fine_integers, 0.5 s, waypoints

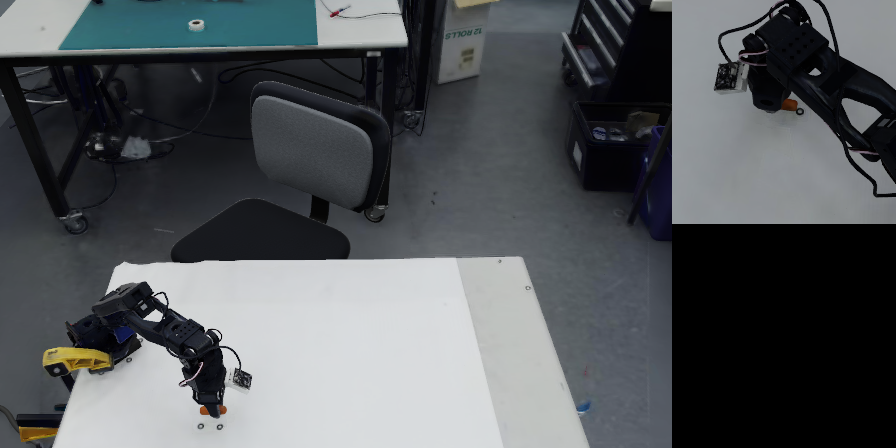R 288 22 42, 7 -3 -100, -65 76 -7, 14. Camera 807 -232 949, -51 54 -67, 73 69 -1
28842,2170,4214,-10728,28881,-777,1409

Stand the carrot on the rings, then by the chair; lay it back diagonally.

28572,784,2342,-10673,29560,-543,0
